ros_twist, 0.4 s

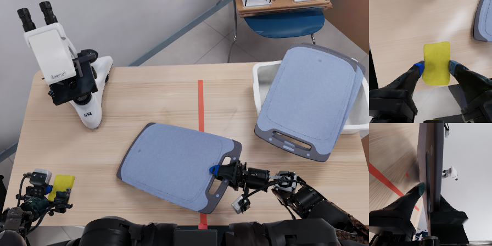R 216 -31 151, 25 95 -19, 13 17 98, 10. L 187 434 87, 57 -11 -81, -18 -98 1, 51. Camera -3 1 994, 40 5 -91, -1 -100 -6

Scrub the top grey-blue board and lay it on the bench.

right_twist: {linear: {x: 0.002, y: 0.005, z: 0.057}, angular: {x: -0.15, y: 0.61, z: -0.16}}
right_gripper: {position: 0.000}
left_twist: {linear: {x: 0.000, y: 0.000, z: 0.000}, angular: {x: 0.00, y: 0.00, z: 0.00}}
left_gripper: {position: 0.010}
